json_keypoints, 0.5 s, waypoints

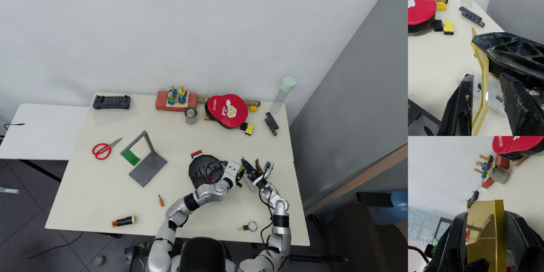R 428 -147 187, 80 60 -5, 21 -36 -91, 35. L 394 -131 184, 74 -56 -39, -52 -83 19, 26. Camera 46 19 1061, 49 2 -87, 7 -100 2
{"right": {"points": [332.2, -219.2, 192.8, 422.0, -137.0, 211.7, 433.8, -157.0, 161.4]}, "left": {"points": [305.5, -64.1, 231.0, 381.8, -149.6, 188.8, 405.7, -111.8, 179.9]}}

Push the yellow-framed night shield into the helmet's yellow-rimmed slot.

{"right": {"points": [332.4, -220.1, 192.6, 423.8, -140.7, 205.0, 432.5, -155.2, 168.4]}, "left": {"points": [307.3, -63.9, 229.2, 390.9, -138.1, 184.6, 401.4, -121.4, 181.0]}}
